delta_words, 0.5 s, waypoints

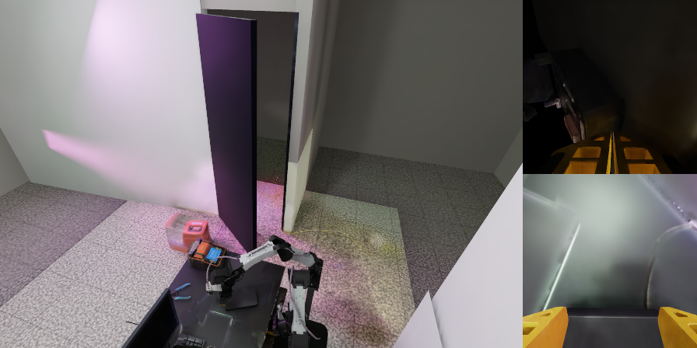R -210 1327 750, -35 93 -6, -18 0 98, 57. L 28 1502 661, -85 53 2, 53 85 -5, 0. Camera 1519, 0 58 81, 100 0 0

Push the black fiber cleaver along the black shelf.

R right 0 tipaway 0 open 1 L right 2 up 2 away 3 tipleft 1
